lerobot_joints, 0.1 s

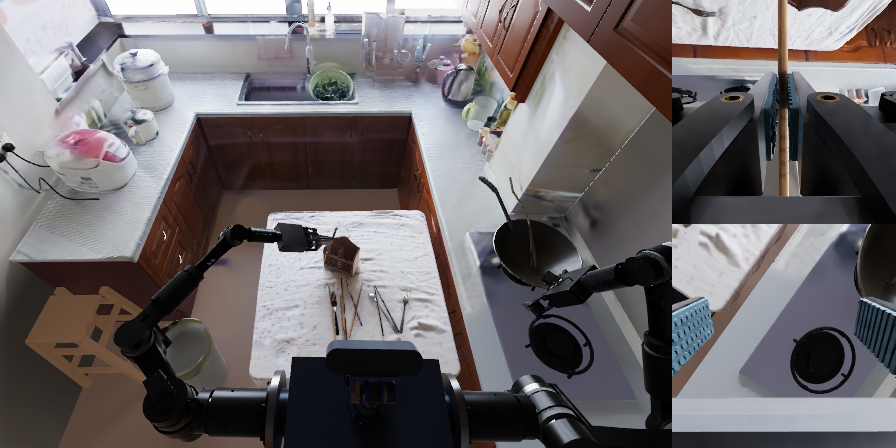R joints 53 -2 -109 101 123 -20, 304 -497 477, 32 0 -95, 61 -77 20, 84. L joints 5 44 -75 44 -46 68, 596 96 319, 32 -79 -53, 94 31 10, 6. Camera -127 60 1338, 62 1 -79, 1 -100 0
{"right_j1.pos": 52.7, "right_j2.pos": -1.8, "right_j3.pos": -108.6, "right_j4.pos": 101.0, "right_j5.pos": 122.5, "right_j6.pos": -19.8, "right_grip.pos": 100, "left_j1.pos": 4.8, "left_j2.pos": 43.6, "left_j3.pos": -75.0, "left_j4.pos": 43.9, "left_j5.pos": -46.0, "left_j6.pos": 68.1, "left_grip.pos": 7}

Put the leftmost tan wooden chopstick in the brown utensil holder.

{"right_j1.pos": 52.7, "right_j2.pos": -1.8, "right_j3.pos": -108.6, "right_j4.pos": 101.0, "right_j5.pos": 122.5, "right_j6.pos": -19.8, "right_grip.pos": 100, "left_j1.pos": 8.0, "left_j2.pos": 48.1, "left_j3.pos": -67.3, "left_j4.pos": 34.0, "left_j5.pos": -41.2, "left_j6.pos": 70.6, "left_grip.pos": 0}
